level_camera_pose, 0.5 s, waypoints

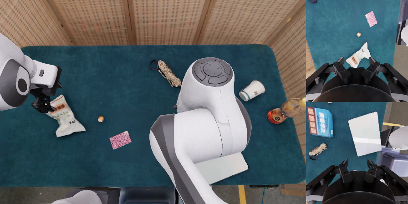R 94 614 168, -1 100 -2, 9 -2 -100, 66. L -371 648 283, 3 100 1, -7 2 -100, 85. Camera 868, -2 93 38, 100 2 0
R524654292499600498509498400066 L407662321503600501493502400085

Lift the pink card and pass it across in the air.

R505663291499600497515497401066 L402667324502600500492500400085
